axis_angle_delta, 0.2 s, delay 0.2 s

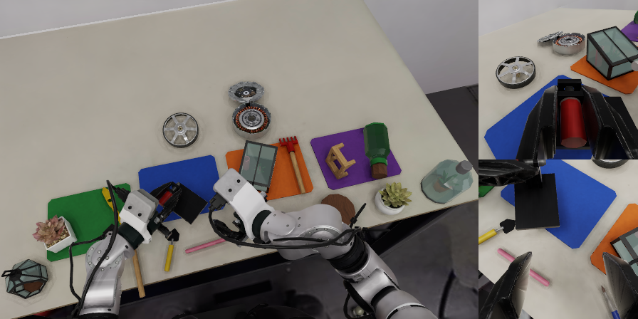R 304 33 86, 61 47 -64, 62 -79 1, 68. L 361 132 95, 70 -69 -19, -71 -69 -12, 20. Camera 68 60 712, 47 -10 -88, -20 -98 0

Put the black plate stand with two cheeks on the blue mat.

right position: 0.6 1.3 -0.3; rotation: -0.30 0.27 0.92 2.1; gripper: 6.8
left position: 0.8 -1.9 0.0; rotation: 0.40 -0.61 -0.68 3.4; gripper: 0.0
